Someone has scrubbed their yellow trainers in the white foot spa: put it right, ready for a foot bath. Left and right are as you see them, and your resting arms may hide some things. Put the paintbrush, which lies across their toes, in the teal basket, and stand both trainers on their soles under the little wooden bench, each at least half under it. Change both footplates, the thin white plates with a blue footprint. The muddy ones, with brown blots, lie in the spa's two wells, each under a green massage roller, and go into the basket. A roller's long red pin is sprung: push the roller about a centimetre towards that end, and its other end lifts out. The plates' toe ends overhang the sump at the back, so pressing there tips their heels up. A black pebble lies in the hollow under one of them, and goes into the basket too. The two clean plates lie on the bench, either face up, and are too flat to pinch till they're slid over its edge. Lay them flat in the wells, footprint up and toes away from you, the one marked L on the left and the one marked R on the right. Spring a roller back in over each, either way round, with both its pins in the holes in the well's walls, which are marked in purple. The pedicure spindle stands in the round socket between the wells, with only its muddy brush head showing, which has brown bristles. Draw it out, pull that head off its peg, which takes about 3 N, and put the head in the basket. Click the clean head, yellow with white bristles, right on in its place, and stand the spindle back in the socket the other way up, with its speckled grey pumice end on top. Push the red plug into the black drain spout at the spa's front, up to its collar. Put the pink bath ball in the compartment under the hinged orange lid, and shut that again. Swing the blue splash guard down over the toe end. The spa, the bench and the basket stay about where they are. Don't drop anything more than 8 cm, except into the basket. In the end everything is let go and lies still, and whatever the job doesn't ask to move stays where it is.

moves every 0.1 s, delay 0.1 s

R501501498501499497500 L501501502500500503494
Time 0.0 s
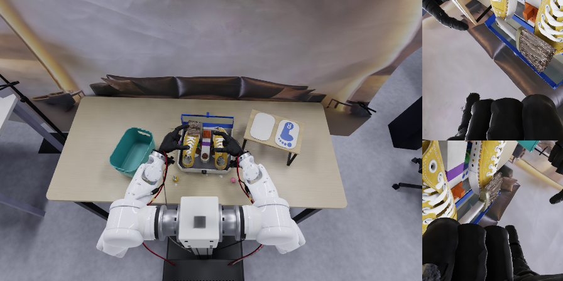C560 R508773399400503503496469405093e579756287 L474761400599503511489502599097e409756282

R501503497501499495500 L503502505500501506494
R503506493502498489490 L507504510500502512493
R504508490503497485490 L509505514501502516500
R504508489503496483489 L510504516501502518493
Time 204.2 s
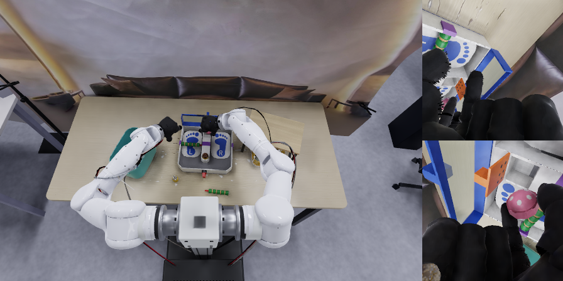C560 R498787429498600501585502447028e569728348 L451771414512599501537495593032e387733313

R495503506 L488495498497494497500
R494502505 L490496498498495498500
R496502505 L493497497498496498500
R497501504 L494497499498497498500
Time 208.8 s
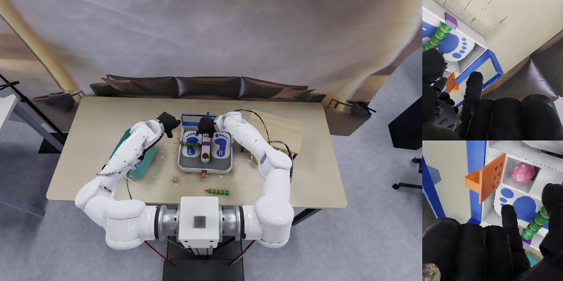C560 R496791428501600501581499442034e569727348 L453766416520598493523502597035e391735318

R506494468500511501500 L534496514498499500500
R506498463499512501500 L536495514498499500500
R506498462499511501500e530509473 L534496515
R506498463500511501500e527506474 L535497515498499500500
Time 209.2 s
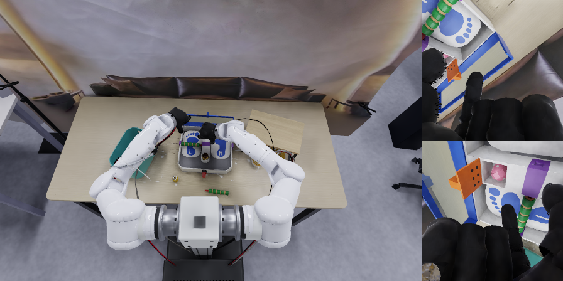C560 R499788416500600500571500430034e581732338 L466764422520598491521504598035e402737327

R507500463500511500500 L535498514
R505501462499511500500 L535499515499499500500
R506502463500511501500 L535502515498499500500
R506503463500511501500 L534503514498499501500
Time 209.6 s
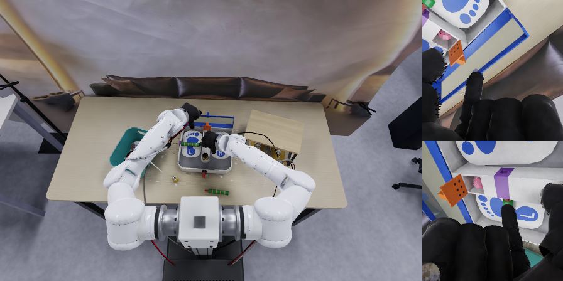C560 R502788403500600501558500418034e590735329 L480764428521597489519507598035e413736336

R507506462499512500500 L532509513499498502500
R506506462499512500500 L531515513499498502500
R506508463499511500500 L530518511
R506511462499511500500 L522523509499499502500
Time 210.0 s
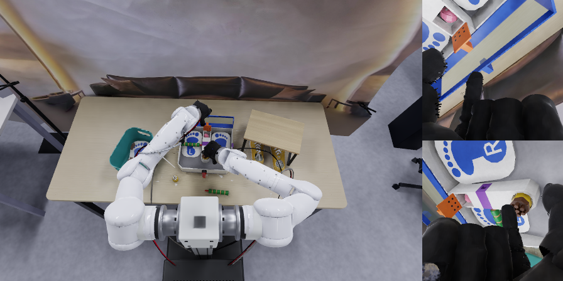C560 R505790389500600501542501409034e596737319 L493768434520597488516509598035e425735342

R506513462499512500500 L515530506499499503500
R506514461499511500500 L511533505499499504500
R506515462499511500500 L508525503
R506516462498511500500 L505516502
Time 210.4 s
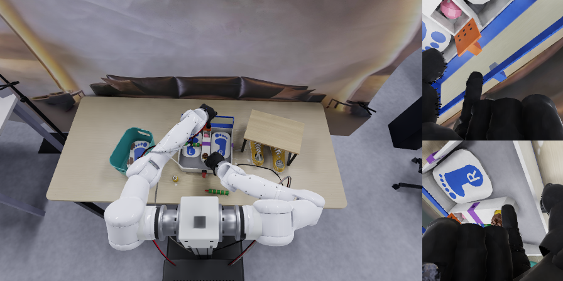C560 R509794376500600502525502403034e598739311 L499778437517598487515510598035e434734343

R505517462498511501500 L504513502500499501500
R503512475499507500500 L503508501
R503511477498506500500e498506484 L502504500
R504509479499507500500 L500501500
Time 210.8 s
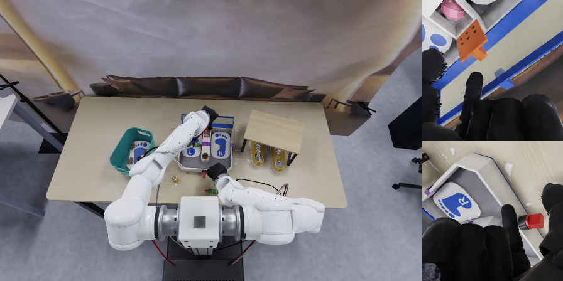C560 R511799364500600501511501401034e598741304 L500783438517598487514511598035e437734344

R503511477499507500500
R502509481499505500500
R501508483499504501500
R501505488499503500500
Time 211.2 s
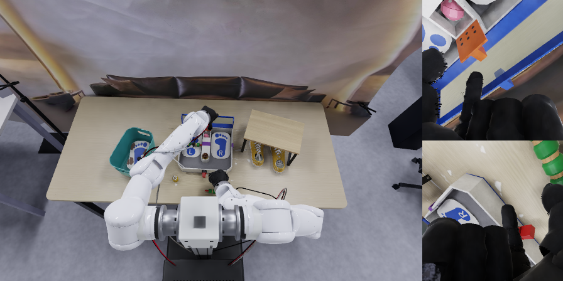C560 R513802357500600501502501400034e597743299 L500783438516598487514510598035e437734344

R501505490499502500500
R501503492500502500500
R501504492500502500500
R501504492499503500500
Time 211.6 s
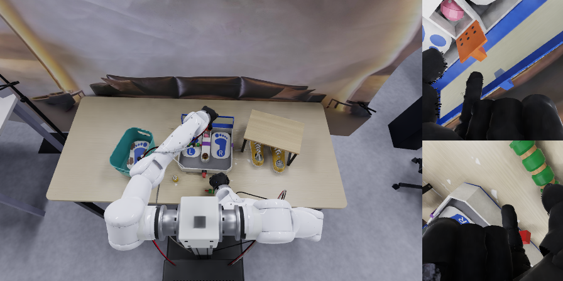C560 R514803354500600501498501400034e597744297 L500783438516598487514510598035e437734344

R501504492
R501504494500501500500
R501503497
R501502499e498502494
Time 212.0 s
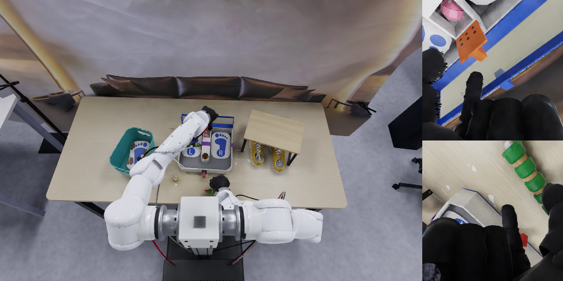C560 R514804351500600500496500400034e597745296 L500783438516598487514510598035e437734344

Re498502495
hold
hold
hold
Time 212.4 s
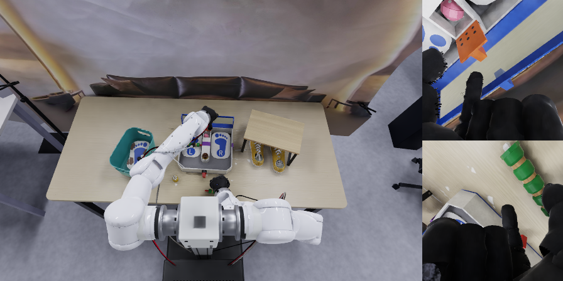C560 R514805351500600500496500400034e596745294 L500783438516598487514510598035e437735344

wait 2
R498508499500503500500 L500507501
R496516499500505500500 L501514501
R496523497499504500500 L500522500
R498526497 L500525499
R500520497e492506488 L499515491
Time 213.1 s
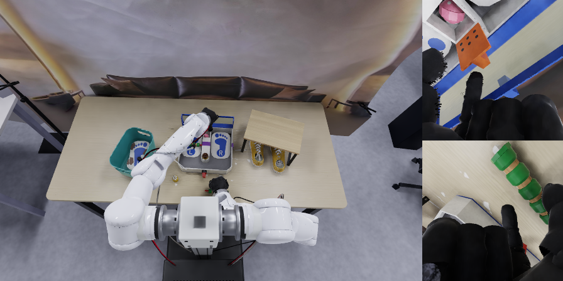C560 R513811352500600501491501400034e593748293 L501788438516598488514510599035e438735343

R500513497e493505487 L498504482
R500506498 L499500479
R500503499 L499503479
R500501500500500500464 L499508480
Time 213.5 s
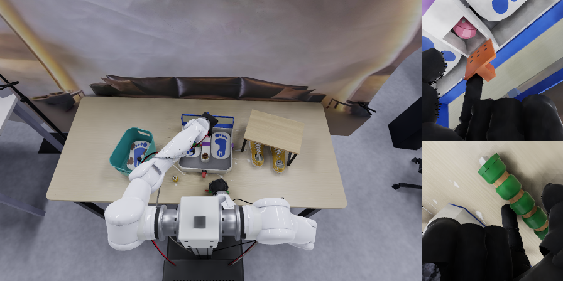C560 R513815351500600500491500400034e591749290 L500791432516598488513510599035e435739339

R500500499500500500464 L499512481
R499500499500500500483 L499516484
R499500499500500500483e497502492 L499517486
R500500499500500500483e497502491 L499514492
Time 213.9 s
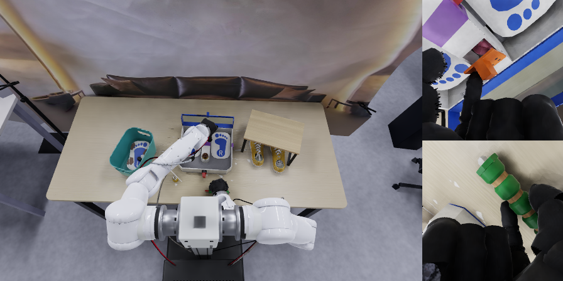C560 R513815351500600500491500400020e591750290 L500795425516598488514510599035e432743335

L499512495
L499509498
L499508498
L499504499
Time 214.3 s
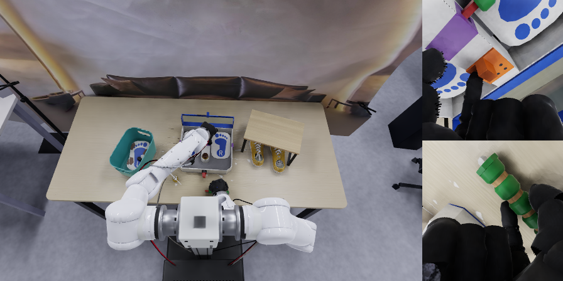C560 R513815351500600500491500400020e591750288 L500799423516598488514510599035e431745334

L499504499
L499504499
L499504499
L499499499
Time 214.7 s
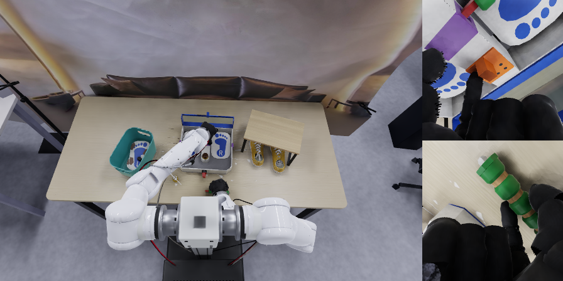C560 R513815351500600500491500400020e591750288 L500799424516598488514510599035e431745334

L499495499
L499490499
L500486501
Re497502494 L500486502
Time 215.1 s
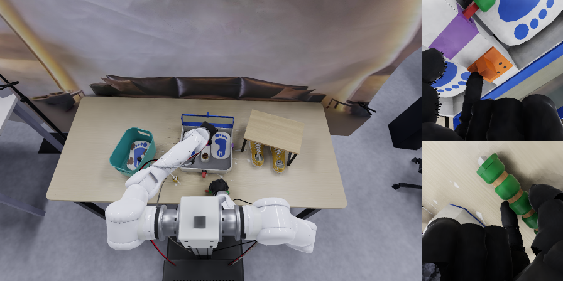C560 R513815351500600500491500400020e591750288 L500797423516598487514511598035e431744334

Re497502494 L500489501
L499492501
L499492501
L499491501
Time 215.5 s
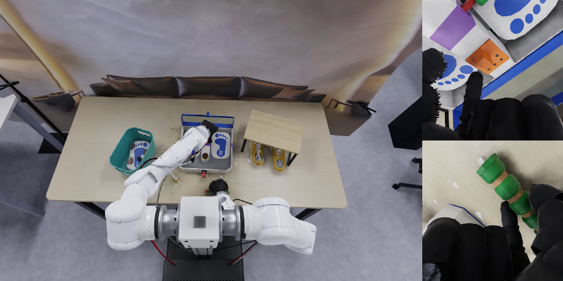C560 R513816351500600500491500400020e590750286 L500793423516598487514510598035e430744334

L500491501
L500494501
L500497501
L499498501
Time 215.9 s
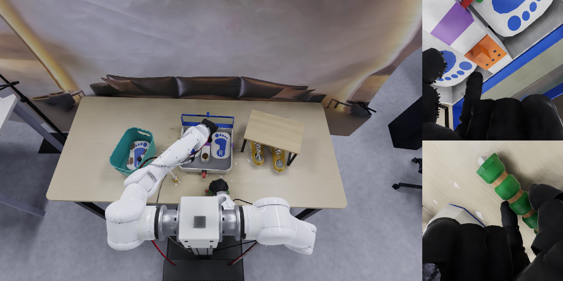C560 R513815351500600500491500400020e590750286 L500791423516598488514510599035e430743335

L499498501
L499499501
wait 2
R499491501 L497497498501502501500
R500483501 L493494495502505502500
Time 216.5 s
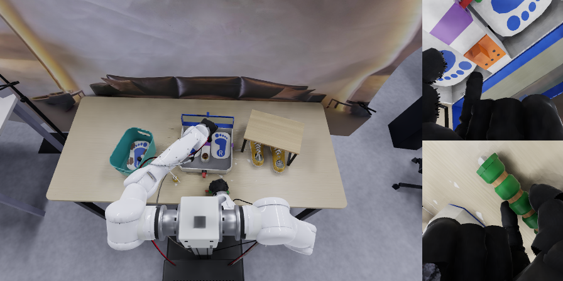C560 R513815351501600500491500400020e590750287 L500790423516598488514510598035e429743335

R502475511 L489490491504509503500
R506473522500500499490 L486489487505511504500
R506473526 L487489487505511503500
R507474528501500499490 L487489487504511503500
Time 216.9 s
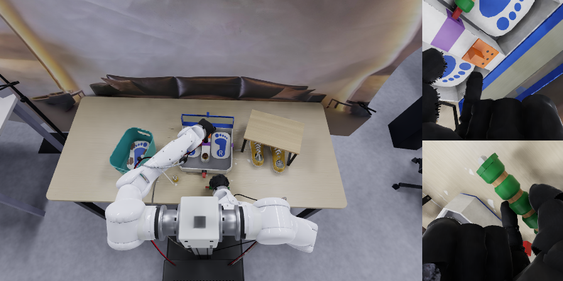C560 R514807355501600499491499400020e591749289 L495786420510599491526506596035e421743333

R507475529501500498490 L486490487504511503500
R508474532 L485489487504511503500
R505482522 L490494490503507502500
R505482523501500498490 L488496489503508502500
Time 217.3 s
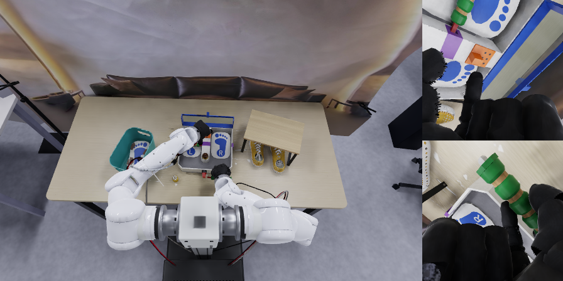C560 R516798365503600499491500400020e592749296 L489781415505600496540502592035e411741330

R506482527500500497490 L484497484503511503500
R506476535501500498490 L478497482503511503500
R505484523 L487499487502507502500
R505487526501500498490 L484505485501506501500
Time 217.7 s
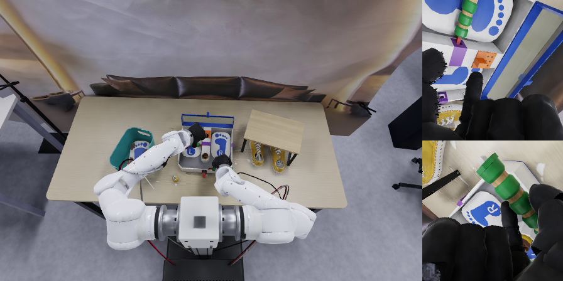C560 R518791375506600499492499400020e590749302 L483780409501600499551500586035e402738326

R506490530500500497490 L479508480501508501500
R508486539501500496490 L471512478500508502500
R505490526 L482508486500505501500
R504494527501500497490 L488506491500503500500
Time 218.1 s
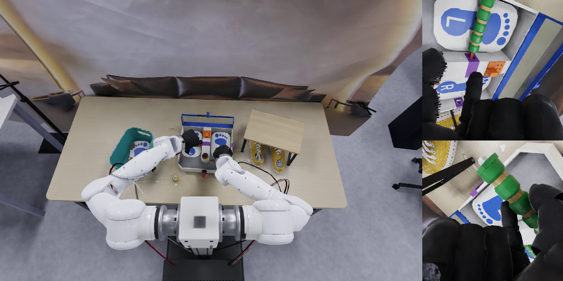C560 R519787386511599499493500400020e588748309 L475782402500600500560500580035e393736320

R503500532500500496490 L492505491500503500500
R504499539500500495490e484501522 L489506491500503501500
R503498526500500497490 L493504494
R503501526500500497490 L497502497
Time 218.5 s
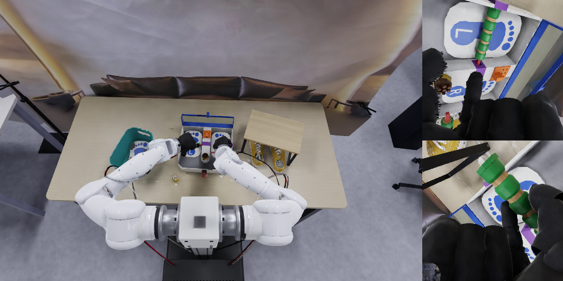C560 R520787397516599499494500400020e583749316 L472784399500600500563500578035e390734316

R502506531500499495490
R502507535500499495490
R502505525500500496490
R502507519
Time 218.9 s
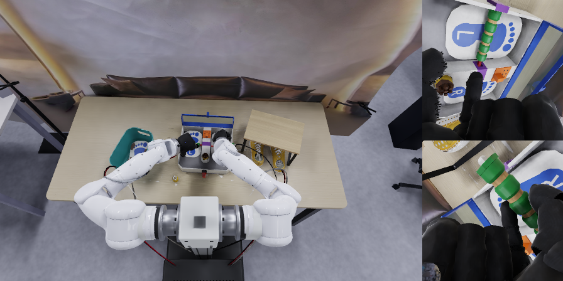C560 R521789408522598499495500400020e578748322 L471784399500600500563500577035e389734316

R501510517500500498490
R502510515499500497490
R501507512
R501505510500499498490
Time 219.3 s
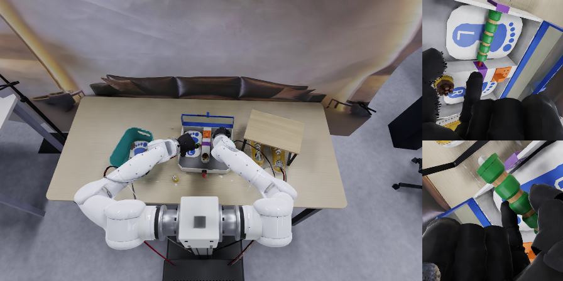C560 R521793414525597498495499400020e574748326 L471784399500600500563500577035e389734316

R501506506
R501506503
R500506501
R500507501
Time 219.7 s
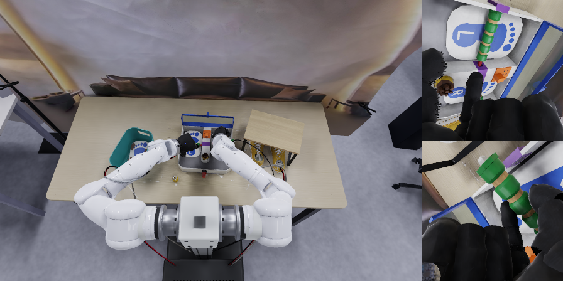C560 R521796416526596498496500400020e573748327 L471784399500600500563500577035e389734316

R500508500
R500506499
R500503499
hold
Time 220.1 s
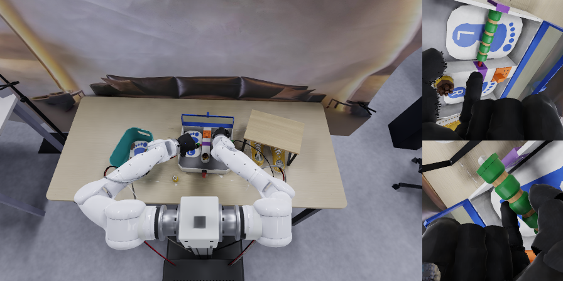C560 R521798416526596498496500400020e573748326 L471784399500600500563500577035e389734316

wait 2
R500505500500500501490
R500509500
R499512499500500502490
R497512500
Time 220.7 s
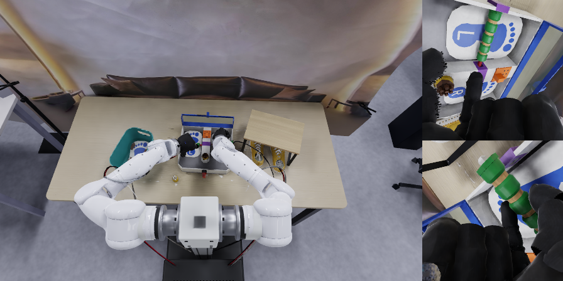C560 R521800417525597499496500400020e572748326 L471784399500600500563500577035e389734316

R495509500
R493505500
R492502500
R492502501
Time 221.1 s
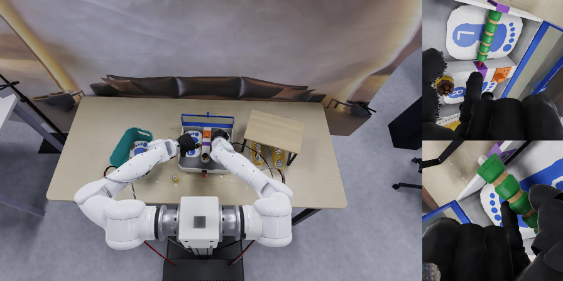C560 R519804416524597499496500400020e571749326 L471784399500600500563500577035e389734316

R492502502
R491502501500499502490
R495504501500499507490
R499506500501500511490
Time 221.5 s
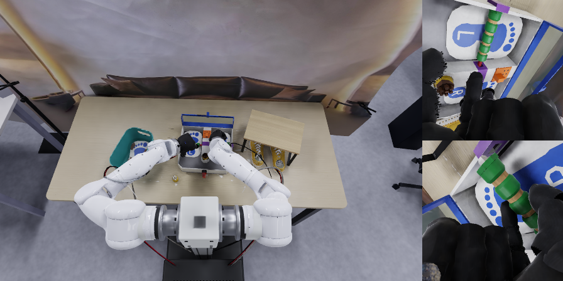C560 R515805417522598499497500400020e569750326 L471784399500600500563500577035e389734316

R503507500501501514490
R502507499501500515490
R502504499501500509490
R502502499500500505490
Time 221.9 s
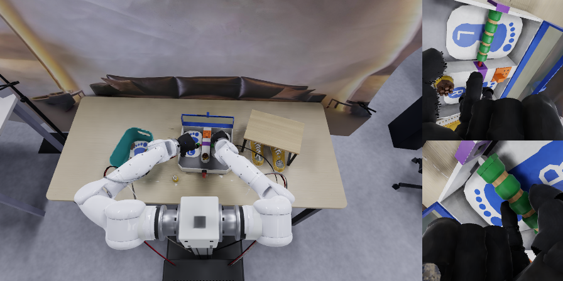C560 R516807417504600500497500400020e573751322 L471784399500600500563500577035e389734316

R500502499500500506490
R500501500500500504490
hold
R501500500
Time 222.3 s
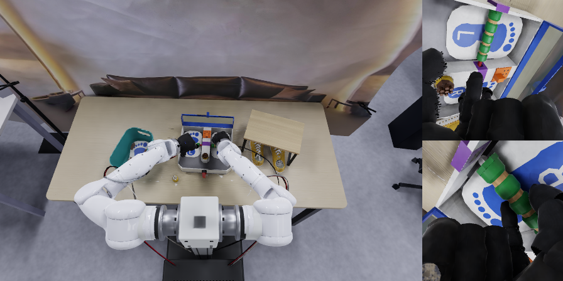C560 R516808417498600500496500400020e574751320 L471784399500600500563500577035e389734316

R502500499
R504500499
R505500499
R505500499
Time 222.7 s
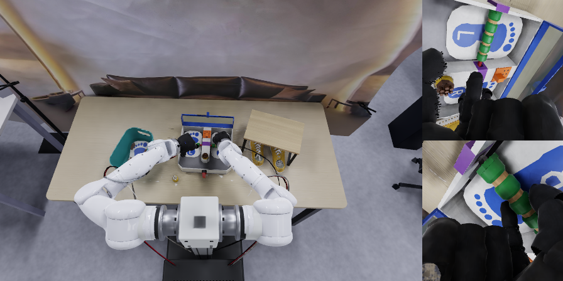C560 R517808417498600500496500400020e575751320 L471784399500600500563500577035e389734316

R505500499
R504500499
R503501499
R502501499500500500521
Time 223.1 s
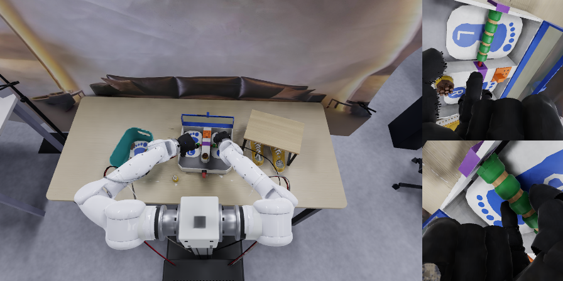C560 R518808417498600500497500400020e575751319 L471784399500600500563500577035e389734316

R502501499500500500521
R502501499499500500515
hold
hold
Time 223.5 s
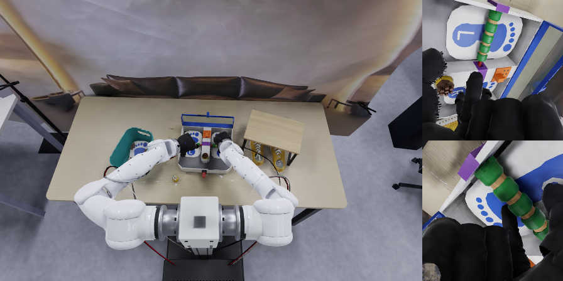C560 R518808416498600500497500400034e576751319 L471784398500600500563500577035e389734316

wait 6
R500491500 L506502500500501500500
R500483500 L513503500500502500500
R500473499501500504500 L524506498499505499500
R502469495501500507500 L532508498500506500500
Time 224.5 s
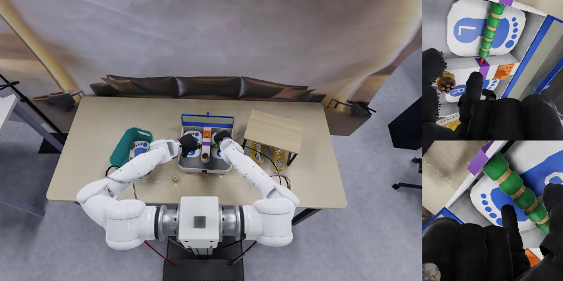C560 R518804416497600499497499400035e577750319 L475785398500600500565500576035e391735317

R503475494501500506500 L528507498500505500500
R504482490501500510500 L528507498500505500500
R505484486501500515500 L531508499500505500500
R508488489501500511500 L528506498499505500500
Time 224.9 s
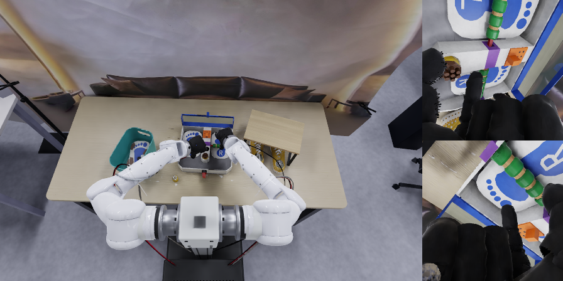C560 R519793414483598500497500400035e583749315 L487788398500600500571500571035e398739322

R507488488500500513505 L520504499500504500500
R505485485500499518505 L515503501
R509486485501500518500 L510502500
R509488485501500518500 L503501500
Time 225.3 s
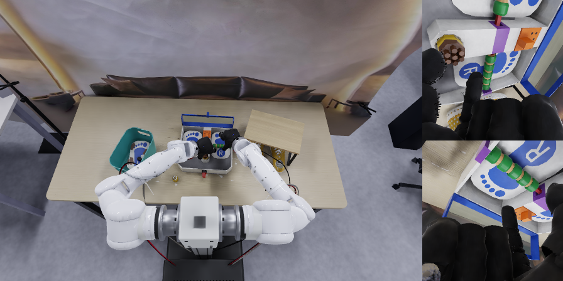C560 R521787409461592500498499400038e590748306 L495790397500600500574500567035e403741325

R507490486500500519500
R508491487500500518500
R507492487501500518500
R507494488500500518500
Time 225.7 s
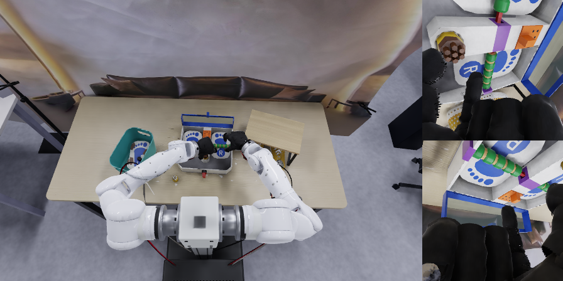C560 R523781404437577500499500400038e594747297 L495790397500600500574500567035e404741325

R507496488499501519500
R508496489500501519500
R507497488500500519500
R506497489500500519500
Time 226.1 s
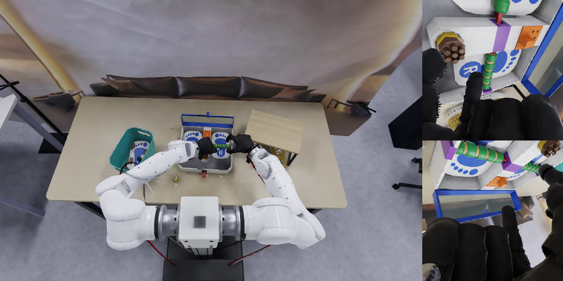C560 R525777400418557500500500400038e595747290 L495790397500600500574500567035e404741325

R505497490500501519500
R505497489500501519500
R504497489499500518500
R504498491499500516500
